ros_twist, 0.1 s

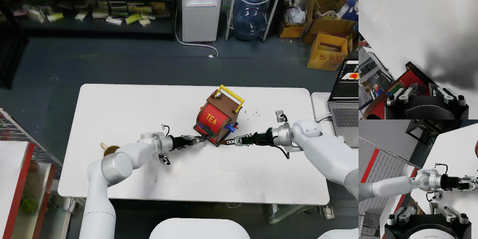R 500 -141 284, 3 92 -40, 44 -37 -82, 24. L 633 -91 26, 34 -85 -41, 47 53 -70, 24. Camera 48 -13 1338, 46 3 -89, 3 -100 -2

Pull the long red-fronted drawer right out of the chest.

right_twist: {linear: {x: 0.000, y: 0.000, z: 0.000}, angular: {x: 0.00, y: 0.00, z: 0.00}}
right_gripper: {position: 0.025}
left_twist: {linear: {x: -0.016, y: 0.029, z: 0.023}, angular: {x: 0.00, y: 0.00, z: 0.00}}
left_gripper: {position: 0.023}
